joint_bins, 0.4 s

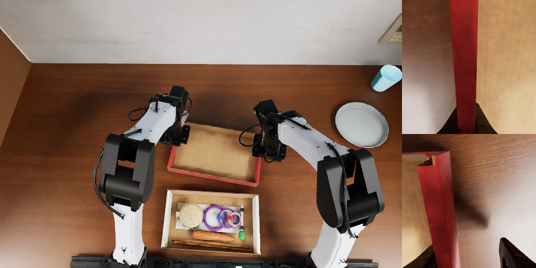R joints 17 117 79 -52 2 29, 354 -147 28, 1 -3 -100, -21 -98 3, 45. L joints -12 125 92 -58 -2 -4, 397 162 25, -2 2 -100, -17 -99 -2, 9. Camera 42 55 868, 42 2 -91, 2 -100 -1

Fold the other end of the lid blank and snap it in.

117 112 133 107 127 116 122 129 128 128 128 128 128 6
